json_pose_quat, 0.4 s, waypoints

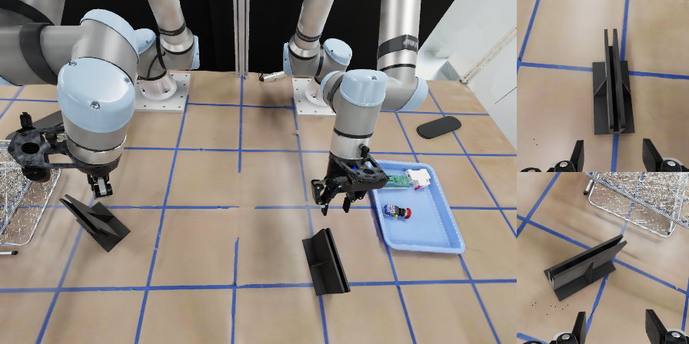R 581 -316 258, -6 -52 -85, -89 -35 28, 55. L 628 252 190, 45 7 -89, 11 -99 -2, 56. Camera 818 20 709, -50 6 -87, 2 100 6
{"right": {"position": [0.581, -0.316, 0.258], "rotation": [0.244, 0.814, -0.514, 0.115], "gripper": 0.055}, "left": {"position": [0.628, 0.252, 0.190], "rotation": [0.024, -0.971, -0.053, -0.232], "gripper": 0.056}}

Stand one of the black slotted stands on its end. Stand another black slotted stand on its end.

{"right": {"position": [0.627, -0.365, 0.182], "rotation": [0.353, 0.558, -0.731, 0.170]}, "left": {"position": [0.675, 0.248, 0.154], "rotation": [0.024, -0.952, -0.074, -0.296], "gripper": 0.055}}
